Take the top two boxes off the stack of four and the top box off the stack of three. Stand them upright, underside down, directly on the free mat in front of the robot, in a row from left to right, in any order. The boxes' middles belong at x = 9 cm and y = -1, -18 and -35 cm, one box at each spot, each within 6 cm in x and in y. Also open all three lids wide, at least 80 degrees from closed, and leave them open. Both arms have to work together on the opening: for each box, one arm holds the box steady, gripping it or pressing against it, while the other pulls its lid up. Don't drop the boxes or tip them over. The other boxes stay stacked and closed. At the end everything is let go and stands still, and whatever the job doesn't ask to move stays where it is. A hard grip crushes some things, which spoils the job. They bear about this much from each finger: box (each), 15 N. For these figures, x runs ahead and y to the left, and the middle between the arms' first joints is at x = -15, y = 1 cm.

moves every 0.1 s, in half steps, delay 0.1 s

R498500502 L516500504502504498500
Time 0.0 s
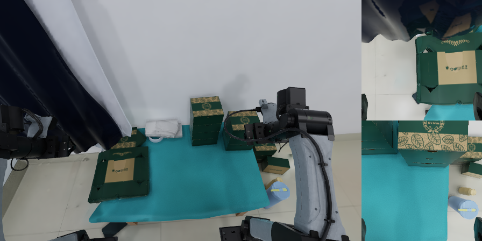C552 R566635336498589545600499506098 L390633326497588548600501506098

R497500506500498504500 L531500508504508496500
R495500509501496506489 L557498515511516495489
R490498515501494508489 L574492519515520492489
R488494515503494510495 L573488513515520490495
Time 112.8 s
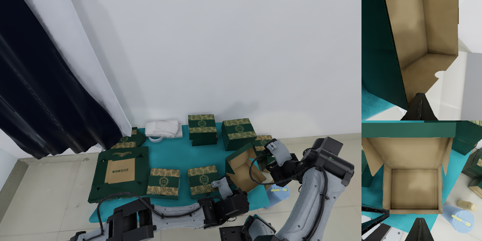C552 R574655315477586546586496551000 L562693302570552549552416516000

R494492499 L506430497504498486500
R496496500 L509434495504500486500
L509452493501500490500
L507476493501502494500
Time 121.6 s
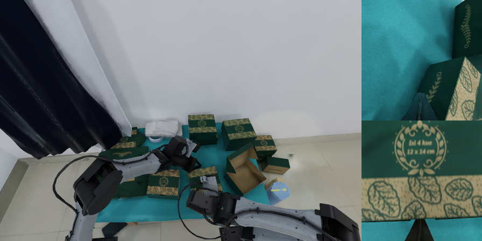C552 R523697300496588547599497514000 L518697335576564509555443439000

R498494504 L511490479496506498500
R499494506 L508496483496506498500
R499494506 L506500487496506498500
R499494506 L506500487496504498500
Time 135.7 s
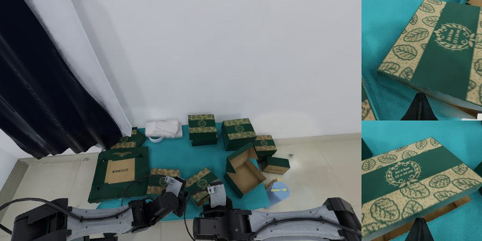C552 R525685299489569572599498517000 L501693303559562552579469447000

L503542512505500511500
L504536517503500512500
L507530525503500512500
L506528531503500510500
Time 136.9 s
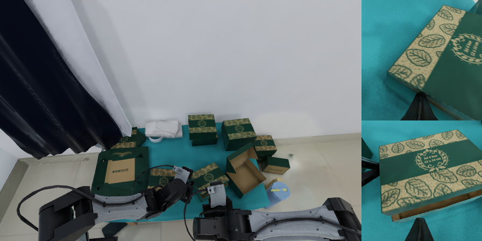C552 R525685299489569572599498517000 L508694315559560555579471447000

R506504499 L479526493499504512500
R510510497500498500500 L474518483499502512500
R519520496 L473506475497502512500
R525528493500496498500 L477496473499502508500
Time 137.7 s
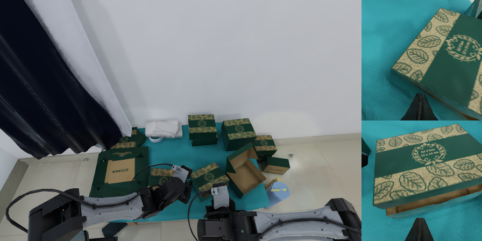C552 R527687298486568572598501519000 L506690313559561553579472445000

R525530497501498494500 L482510482499496508500
R527530497501498494500 L482508482499496508500
R527530497501498494500 L484506484499498508500
R523524497 L485508488501498506500
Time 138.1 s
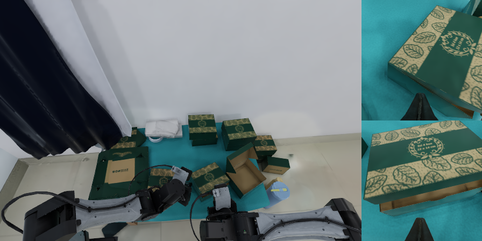C552 R529689297484568571598501520000 L505688311558562553579472446000

R518522498501500494500 L487510492501496506500
R518520498501500492500 L487516492501496506500
R520520500501502492500 L487516492499496506500
R520520500501502492500 L487516494499498506500
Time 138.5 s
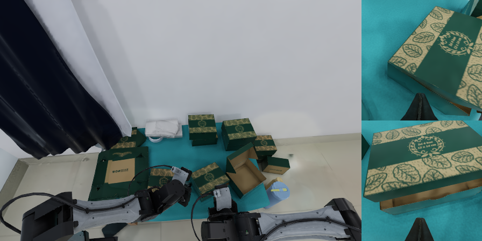C552 R528689297483568571598502521000 L505688311558562553579472446000

R520520500501502492500 L487516494499498506500
R514516500 L489516495499498506500
R508508501 L489516495499498506500
R504504500 L492512497
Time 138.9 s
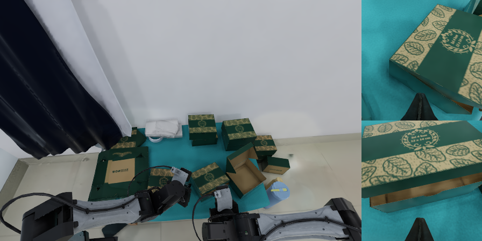C552 R531691297485569571598499521000 L505689310557563554580474446000

L494506497
L498504500
hold
hold
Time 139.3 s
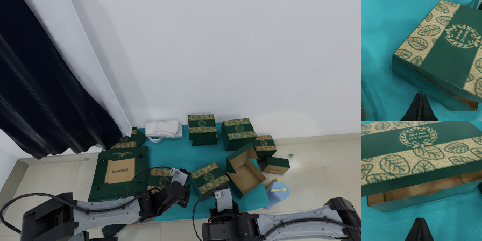C552 R531692297486569571598499520000 L504690310556563554581474447000

hold
R504500504500496500500 L505498493499498492500
R504502504498492500500 L508498487496494485500
R505502507496484498500 L515494478491490473500
R505504509492480497500 L519486474488484462500
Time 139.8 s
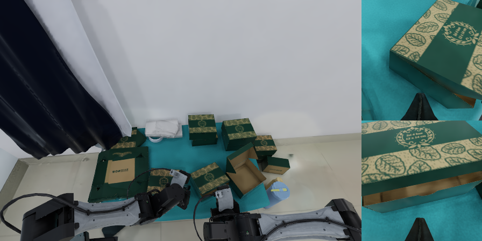C552 R532691298484568572598500522000 L505690308558561554580469448000

R505508507491474495500 L520486470485480456500
R504512504489468491500 L520486468483478454500
R498512502489464491500 L517488472483478456500
R494512497489462491500 L513496475483478460500
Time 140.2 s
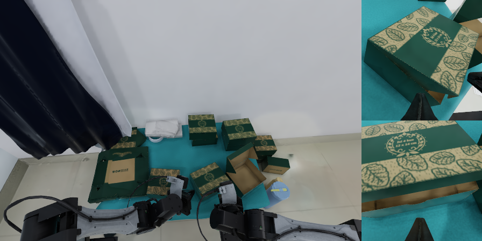C552 R535692301481570569596501526000 L509686302568548556573446457000

R489510493491464493500 L508506485485482472500
R485508490493468495500 L505520491483482472500
R481506492494474497500 L507526495483482470500
R483502494496480502500 L502532498486484478500
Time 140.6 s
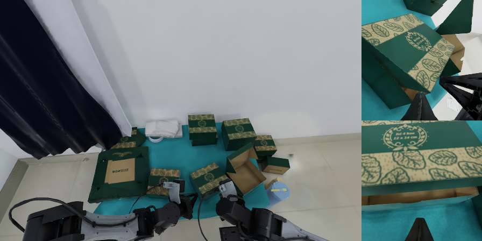C552 R536694301477573564593497536000 L512684299572536559562429467000

R484500496496486504500 L500536498486484478500
R484500496497490506500 L502532500487484472500
R484498496497492506500 L502534500488486478500
R486498496497492506500 L500538500488488486500
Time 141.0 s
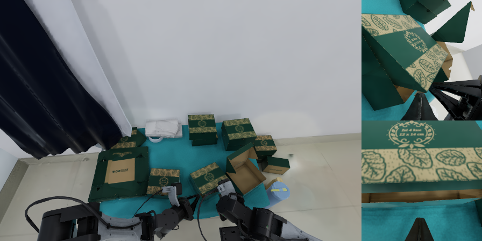C552 R535695301476574563592497539000 L513686298573528562552418476000

R486498498497492506500 L500530502490490485500
R488498499500494504500 L500524500493492489500
R492500497 L498526502494496497500
R496500500 L498520500
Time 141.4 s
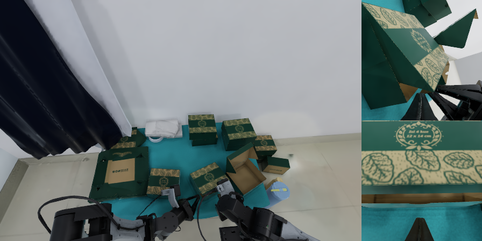C552 R534694301473574562591498541000 L513687298572525564547414481000

L500518500
L500518500
L500516502
L500516500
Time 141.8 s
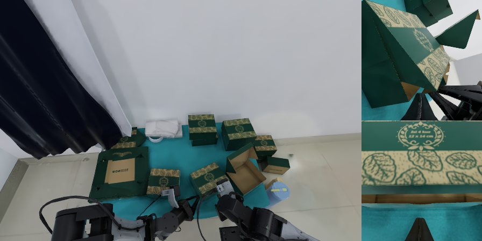C552 R534694301473574562591499542000 L513688298572525564547413482000

L500508500
L500504500
hold
hold
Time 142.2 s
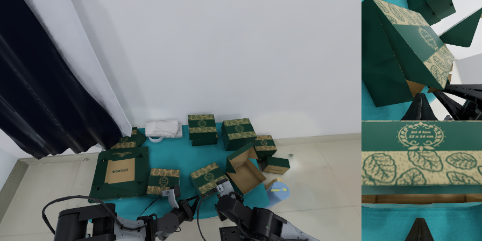C552 R534694301473574562591499542000 L513689298572526564547414482000

L506506503
L511510505
L519510508
L529502511
L537490512
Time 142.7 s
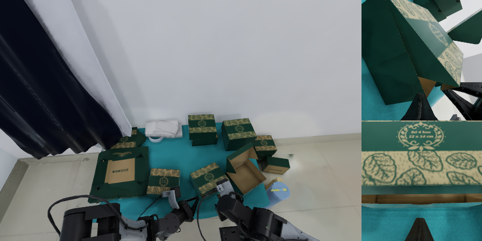C552 R534694301473574562591499542000 L513693299571528564550415482000

L539486513
L531484510
R500500504 L523490509
R499500506 L519496510
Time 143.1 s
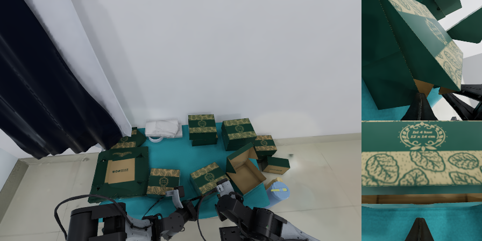C552 R533694301472573562591499542000 L516694299572527564549414482000

R501502506 L519500508
R501504506 L519500508
R501506506 L519496508
R502506502 L517492508
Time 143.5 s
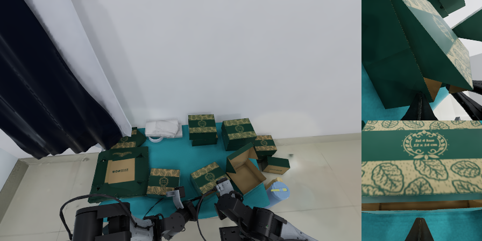C552 R533693303472572563591499541000 L517696299571528564549415482000

R502508498494500497500 L517488508
R500508498494500497500 L517484508
R502506498 L517484508
R502506498 L515484508
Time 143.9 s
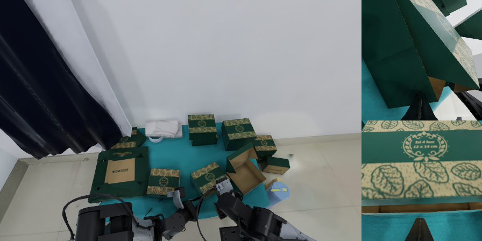C552 R533694303472573563591499542000 L517697299571528564549415482000

L515484508
L513486506
L508492503
L504496500
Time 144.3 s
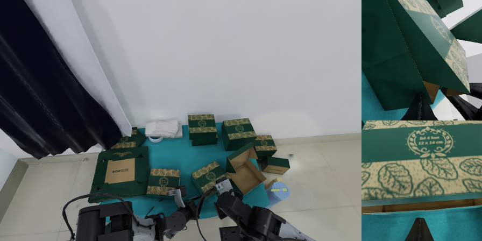C552 R533695302472574562591499542000 L519695300572526564547414482000

hold
hold
L496494498
L491492495
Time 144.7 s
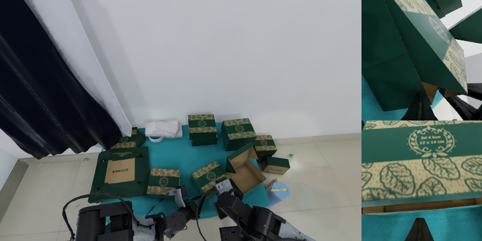C552 R533695302472574561591499542000 L519695300572526564547414482000

L483476494502502504500
L475462491501504508500
L472438495500510514500
R502496500 L474422501502514518500
R508486499494496497500 L473424525501520522500
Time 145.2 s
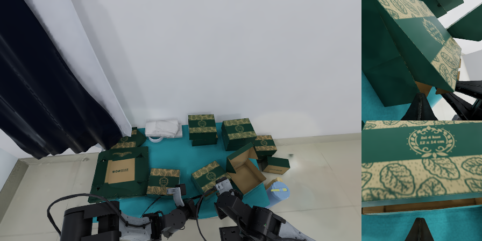C552 R533695302473574561591499541000 L515690300571534561555419481000

R512474497489494495500 L475432541501526524500
R508456499484488496500 L483440558503530527500
R502446498484482498500 L491440559503536525500
R495458495488480501500 L502448534504532517500
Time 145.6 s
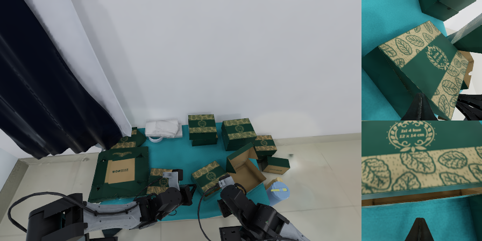C552 R539692302479581555592497539000 L509684312568550554569431477000

R487466494494480501500 L514458536504534515500
R487472494496482504500 L523470545504534521500
R490474499498488504500 L523474547504528517500
R490476501502492504500 L528494550504528519500
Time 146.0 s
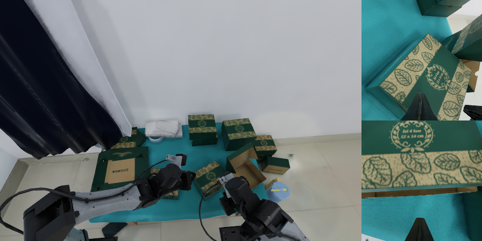C552 R539689302477584549590498544000 L511679322569556546572438468000

R488480501504492504500 L531512544501528524500
R490482501504496504500 L533514548501524522500
R492482501504496504500 L530514538502520514500
R492482501504498504500 L527514525503516510500
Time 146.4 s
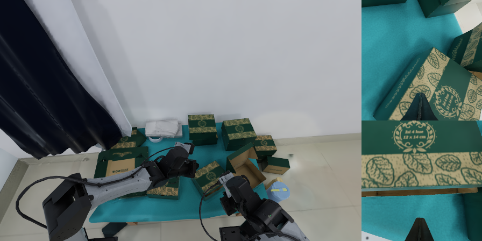C552 R539689302476584549589498546000 L515681331566565538575447460000

R492484501 L522520517501512508500
R494490501 L518518514499508508500
R498496500 L513516512499506506500
R498498500 L507508507
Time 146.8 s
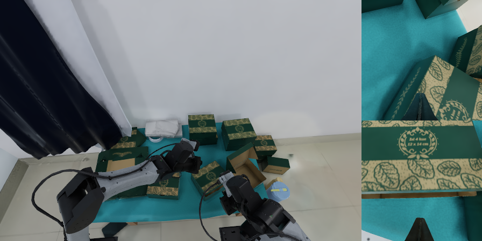C552 R538687302475583549588499547000 L519685334565567535575450456000

L505508505
L508510503
L509514505498502504500
L509516505
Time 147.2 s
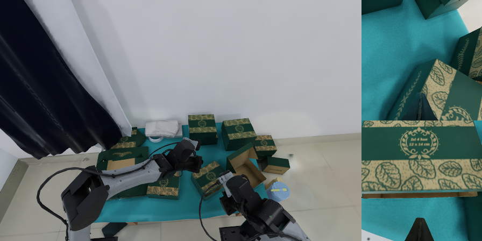C552 R538687302475583549588499547000 L520686335565567535575451455000

L507512505
L504508502
L502504500
hold
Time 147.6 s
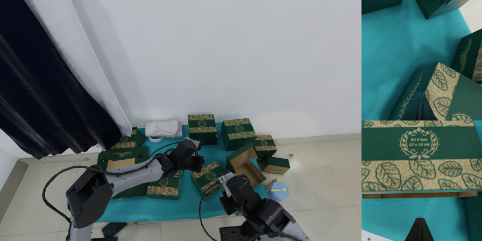C552 R538687302475583549588499547000 L521687336565568535575451455000

L500504498
L498506498
L498504498
hold
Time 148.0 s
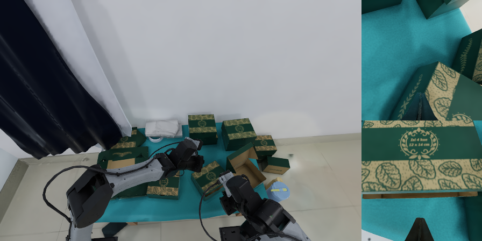C552 R538687302475583549588499547000 L521687336565568534575451455000

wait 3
R500502500498498500500 L502508504
R498506502496498498500 L503516508500502500500
R496508504494498497500 L503528510
R495510507495498495500 L505532511
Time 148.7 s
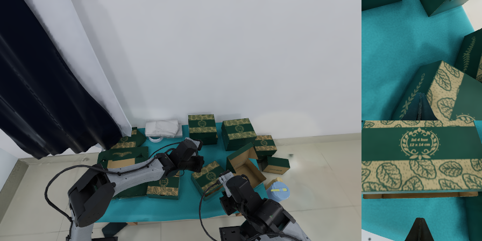C552 R538687302475584548588499547000 L521690337564569533575452456000

R495506507 L505522507
R493506511 L507518495
R492506517 L507514489
R494506513 L505514489
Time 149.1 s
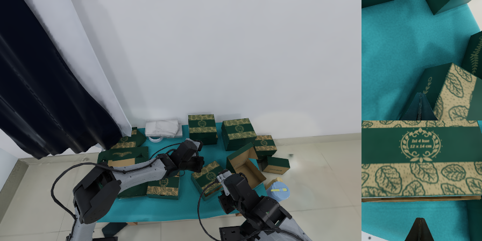C552 R536688303475584548588499547000 L522692338565568534575451455000

R497508510 L502518482
R497508510 L503520478
R495508511 L503520474
R497508510 L503522472
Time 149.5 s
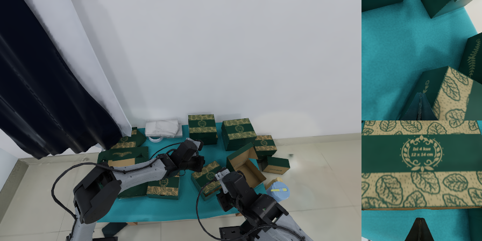C552 R535688305475584548588499547000 L523692337566567534574451454000

R499508508 L501524472
R499506506 L499526476
R500506504 L494526481
R500506504 L494524485
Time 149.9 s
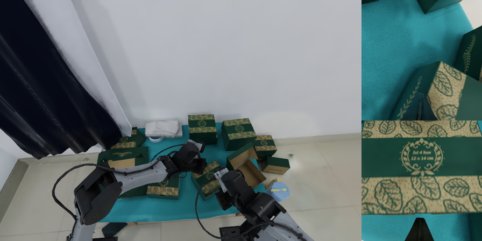C552 R535689305475585547588499547000 L524692335566567533573450453000

R500506504 L491524487
R502506502 L491524487
R502506500 L491524487
R502504500 L491524487
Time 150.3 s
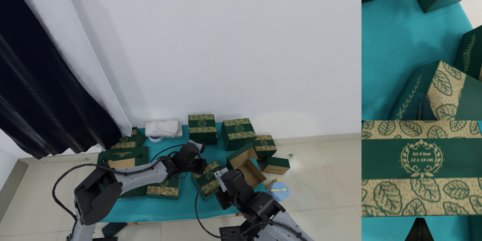C552 R535689306475585547588499548000 L524693335566567533573450454000

R500504500 L491522487
R500504498 L494520485497500506500
L494520485495502505500
L494518485495502505500
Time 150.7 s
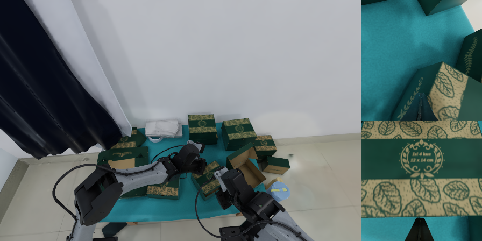C552 R535689306475585547588499548000 L524693336566566536574451455000

L493518487495502505500
L495516489
L495514489
L495514489
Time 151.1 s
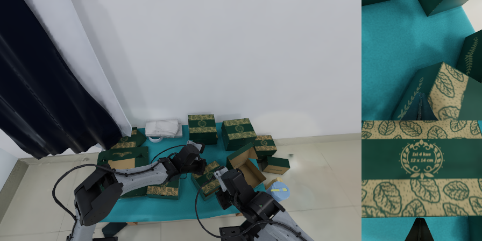C552 R535689306475585547588499548000 L524693336566566536575451455000

L497514490
L497514490
L497514490
L497512490
L499514490
L499514490
L499514490
L499512490
L499512490
L499512490
R500502502 L499512490
R498502504 L499512490
R497498508502500502500 L499512490
R495494511504498502500 L499512490
R492482515511498507500 L499512490
R490470519517498510500 L499512490
R487456523525498513500 L499512488496504502500
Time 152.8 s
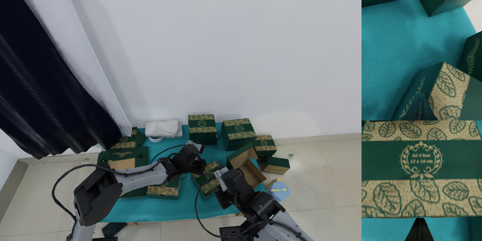C552 R534687307473583550588500548000 L524693336565566537575452455000

R485446526530498516500 L502512486496506502500
R487452525527498513500 L504512486494506501500
R489460523523498509500 L506510485494508499500
R494478513514498504500 L508508485494508499500
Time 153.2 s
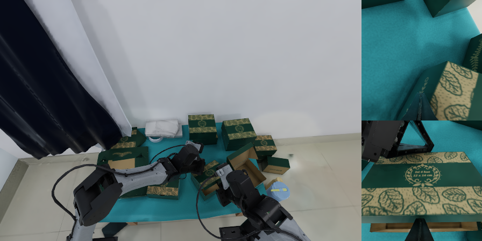C552 R532680311466572560588501548000 L523693337564567538576453456000

R497488510508498501500 L508508485494508499500
R499494506 L508506485496508500500
R499496506 L508506485496508500500
R499496506 L508506485496508500500
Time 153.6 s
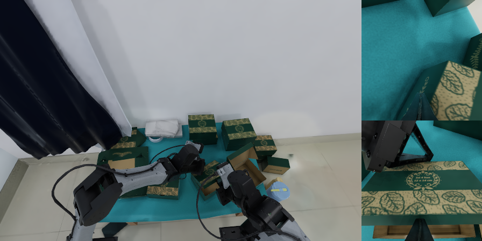C552 R532679311465571562588501548000 L523694336564567538576452456000

R497496506 L508506485496508500500
R500498504 L508506485496508500500
L508506485496508500500
L508506485496508500500
